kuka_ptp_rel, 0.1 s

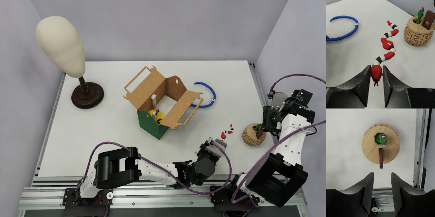R joints -36 75 65 -57 -12 -27, 236 -445 161, 44 -5 -89, -9 -100 1, 30. L joints -85 120 72 39 -52 -4, 178 -217 140, 83 -55 -10, -55 -83 -6, 21. Camera -154 3 952, 53 -1 -85, -1 -100 1

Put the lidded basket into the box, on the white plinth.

R: PTP_REL {A1 0.06, A2 -0.01, A3 -0.01, A4 0.05, A5 0.03, A6 0.03}
R: GRIP(30.5)
L: PTP_REL {A1 0.03, A2 0.12, A3 -0.05, A4 0.24, A5 0.06, A6 0.38}
L: GRIP(15.7)
